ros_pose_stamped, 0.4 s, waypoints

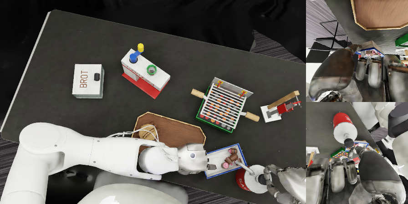R 337 -306 175, -6 25 -97, -98 -20 1, 0, tips -34 -98 191, -33 -101 193, -17 -80 100, 3 -81 93, 21 -87 83. L 312 -139 78, -1 -43 -90, 61 -71 34, 0, tips -28 98 190, -29 105 191, -12 80 100, 7 81 93, 26 87 83. Camera 251 30 972, 25 9 -96, 33 -95 0
right_pose: {position: {x: 0.3370, y: -0.3060, z: 0.1754}, orientation: {x: -0.770, y: 0.626, z: 0.101, w: 0.079}}
right_gripper: {position: 0.0000}
right_thumb: {thumb_x: -0.0342, thumb_y: -0.0976, thumb_z: 0.1914}
right_index: {index_x: -0.0331, index_y: -0.1009, index_z: 0.1926}
right_middle: {middle_x: -0.0172, middle_y: -0.0800, middle_z: 0.0997}
right_ring: {ring_x: 0.0031, ring_y: -0.0813, ring_z: 0.0935}
right_little: {little_x: 0.0213, little_y: -0.0870, little_z: 0.0829}
left_pose: {position: {x: 0.3125, y: -0.1394, z: 0.0783}, orientation: {x: 0.923, y: 0.315, z: -0.077, w: 0.209}}
left_gripper: {position: 0.0001}
left_thumb: {thumb_x: -0.0280, thumb_y: 0.0977, thumb_z: 0.1900}
left_index: {index_x: -0.0286, index_y: 0.1047, index_z: 0.1907}
left_middle: {middle_x: -0.0125, middle_y: 0.0797, middle_z: 0.1004}
left_ring: {ring_x: 0.0075, ring_y: 0.0815, ring_z: 0.0934}
left_little: {little_x: 0.0256, little_y: 0.0872, little_z: 0.0826}

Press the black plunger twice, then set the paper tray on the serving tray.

right_pose: {position: {x: 0.3369, y: -0.3070, z: 0.1671}, orientation: {x: -0.770, y: 0.625, z: 0.101, w: 0.079}}
right_thumb: {thumb_x: -0.0343, thumb_y: -0.0973, thumb_z: 0.1916}
right_index: {index_x: -0.0330, index_y: -0.1004, index_z: 0.1924}
right_middle: {middle_x: -0.0171, middle_y: -0.0799, middle_z: 0.0998}
left_pose: {position: {x: 0.3124, y: -0.1392, z: 0.0781}, orientation: {x: 0.923, y: 0.315, z: -0.077, w: 0.209}}
left_gripper: {position: 0.0000}
left_ring: {ring_x: 0.0075, ring_y: 0.0813, ring_z: 0.0935}
